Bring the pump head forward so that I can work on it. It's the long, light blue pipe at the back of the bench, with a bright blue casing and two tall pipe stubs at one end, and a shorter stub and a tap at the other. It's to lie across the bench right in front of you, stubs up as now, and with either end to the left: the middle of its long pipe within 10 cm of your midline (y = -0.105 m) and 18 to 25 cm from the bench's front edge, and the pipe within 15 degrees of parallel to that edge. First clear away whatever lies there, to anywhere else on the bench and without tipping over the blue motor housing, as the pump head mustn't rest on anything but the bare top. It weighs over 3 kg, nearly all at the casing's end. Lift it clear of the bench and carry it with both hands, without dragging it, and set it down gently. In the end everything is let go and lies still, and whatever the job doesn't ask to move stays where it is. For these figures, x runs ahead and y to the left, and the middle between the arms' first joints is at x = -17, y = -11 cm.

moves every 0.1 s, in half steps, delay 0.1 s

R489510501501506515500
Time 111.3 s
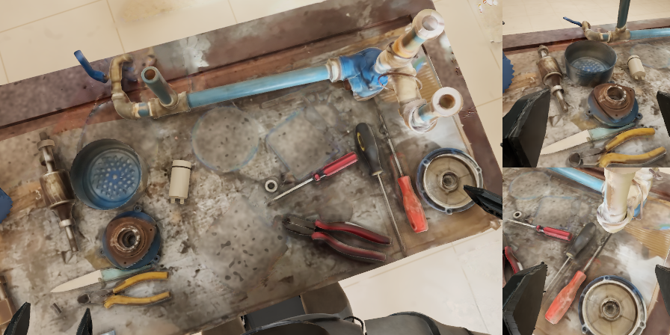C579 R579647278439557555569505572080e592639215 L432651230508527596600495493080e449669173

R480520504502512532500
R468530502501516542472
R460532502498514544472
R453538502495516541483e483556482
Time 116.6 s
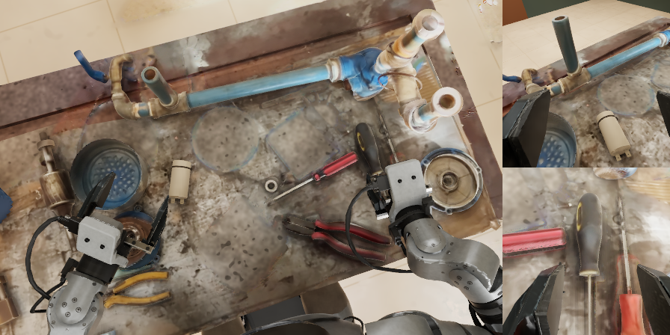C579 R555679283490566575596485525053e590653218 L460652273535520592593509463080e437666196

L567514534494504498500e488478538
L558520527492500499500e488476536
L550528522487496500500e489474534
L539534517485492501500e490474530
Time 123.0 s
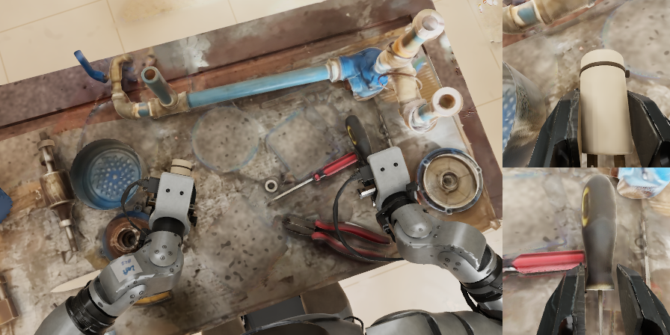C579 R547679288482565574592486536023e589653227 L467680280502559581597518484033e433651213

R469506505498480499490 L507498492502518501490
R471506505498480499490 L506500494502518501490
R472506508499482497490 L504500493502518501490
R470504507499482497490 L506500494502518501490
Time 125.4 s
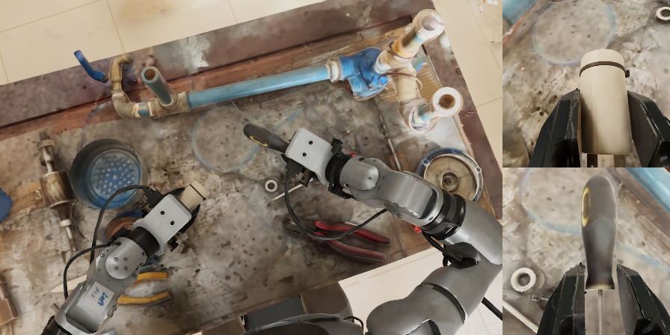C579 R512680292438566542545486588023e578651251 L473679271550558564569518430033e430642201

R465498510502480501490 L501508492497518501490
R465496510502480501490 L501508492499516502490
R465498510502480501490 L502506492500516500490
R463498511502480501490 L505506491500518500490
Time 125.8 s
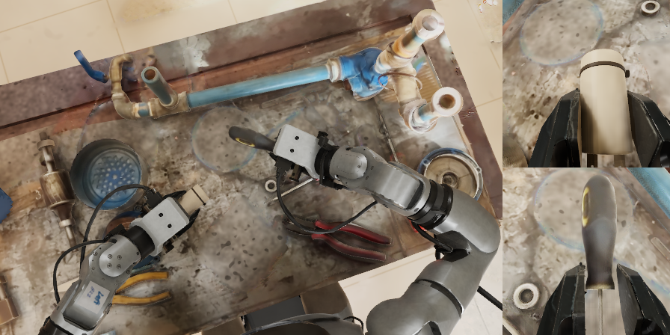C579 R507680293433566534535487593023e575651255 L473680270556558559562518423033e430642200

R463496511504480501490 L503508490498518499490
R465496512504482499490 L503508490498516499490
R465494510504480499490 L505508491499516497490
R463494509502480501490 L505510491498516499490
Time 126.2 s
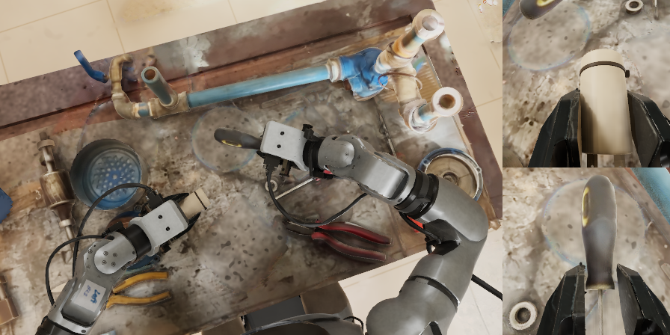C579 R501681294430566526523487596023e570651259 L474680268562558553554518418033e430642201

R463496511504480501490 L505510491498516499490
R463496511504480501490 L503510490500516500490
R463496511504480501490 L502512494501512498490
R465498510504480501490 L501514496500506500490
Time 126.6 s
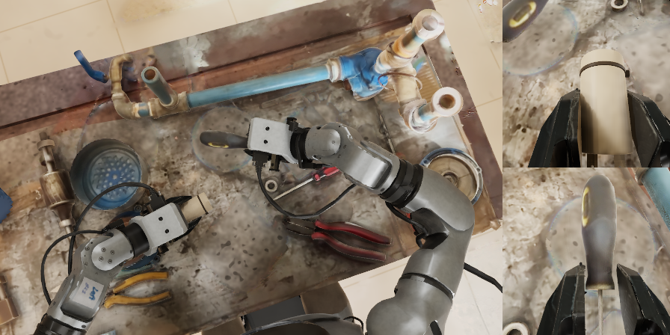C579 R496681295427566518513488598023e566650261 L475681267566558547547518413033e430643201

R466498508504482501490 L501516496
R470498509504482499490 L502516494
R472494510504484499490 L503514497
R474496508504486501490 L503514497
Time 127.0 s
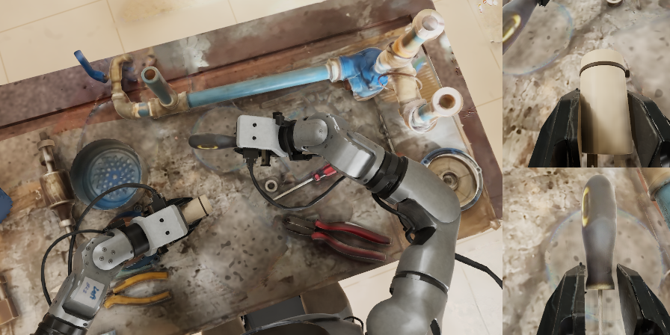C579 R490682295426566509502488599023e561650264 L475683267567559546544518412033e430644201

R475498507504488501490 L503512497499502497490
R477496505506490502490 L501512496
R482496505506492502490 L501510498
R486498504506494502490 L501510496
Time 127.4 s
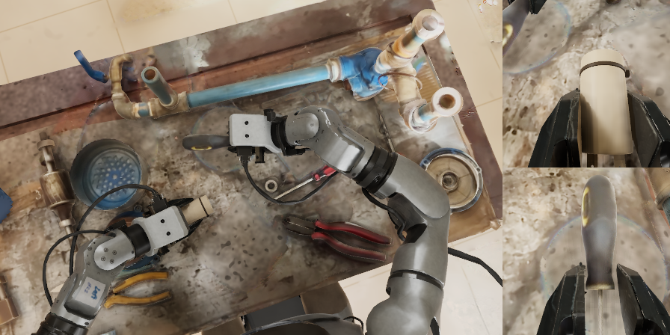C579 R488684296425566505496488599023e558651265 L475685266567558546544518412033e430645201

R486498504504496501490 L503510497
R486500504 L503510497
R489500503 L501510496
R489498503504496501490 L501510496
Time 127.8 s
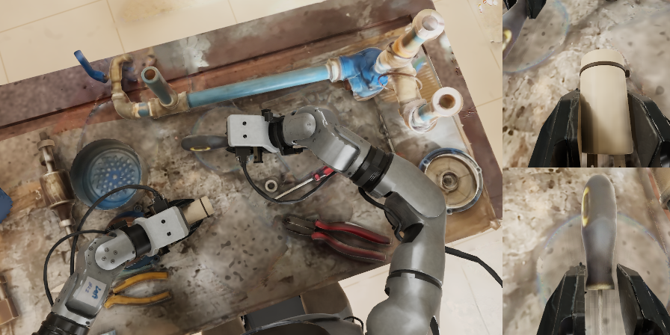C579 R487686296425566504495488599023e557652265 L475685266568558545543518412033e430646202

R489498503504496501490 L501508496
R487500502504496501490 L501508498
R489500503 L503508499
R489500503 L501508498
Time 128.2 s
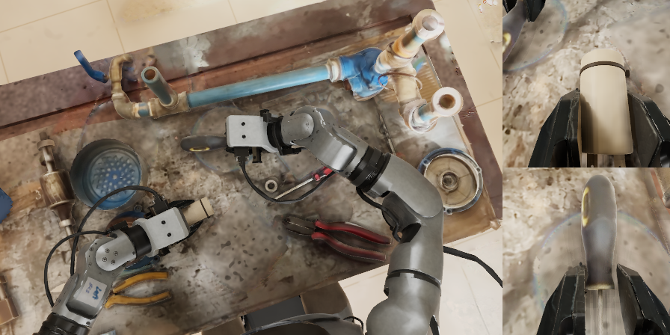C579 R486687297425566504494488599023e556652265 L475686266568558545543518412033e430646201

R489498501 L503508497
R487498500 L501510496
R487498500504496501490 L501510496
R487498502504496501490 L503508497
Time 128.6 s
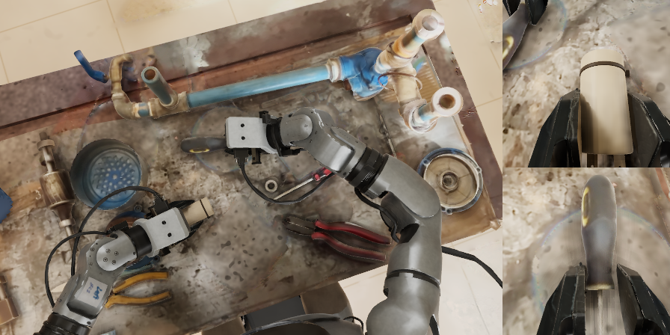C579 R486689296425566503494488599023e556653265 L475687266568558545543518412033e430646201

R489498503 L503506499
R491498501 L503506499
R492496499 L501504498
R494496500 L501504498
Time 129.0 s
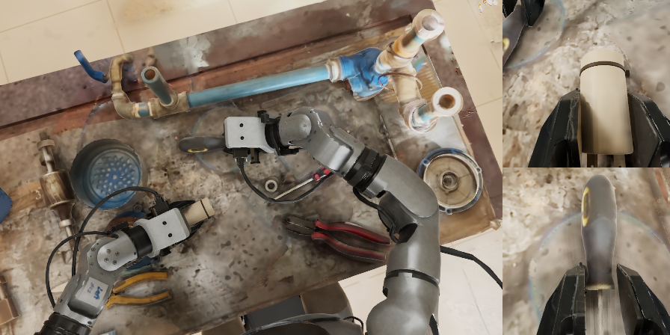C579 R485689297424565503493487599023e555653265 L475687266568558545543518412033e430647201

R494496500 L501504498
R494496500
R496498501
hold
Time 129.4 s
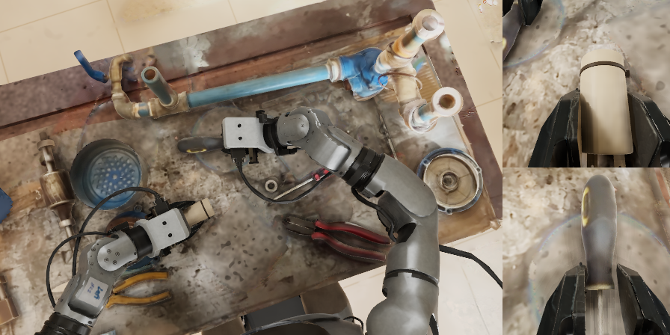C579 R485689297425566503492486599023e555653265 L475688266568558545544517412033e430647201

hold
R500498500501500503526 L501500498500502500527
R500498500501500503526 L501500498500502500527
R500498500499500502521 L500500500500502500523
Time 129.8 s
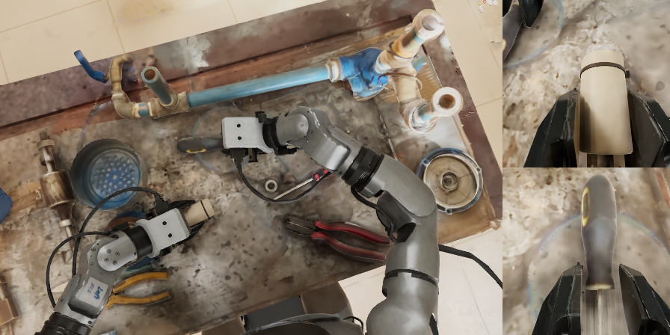C579 R485689297425566503492486599034e554653265 L475688266568558545543518412045e430647201

R499496502500500500505 L500500500500500500505
hold
hold
hold
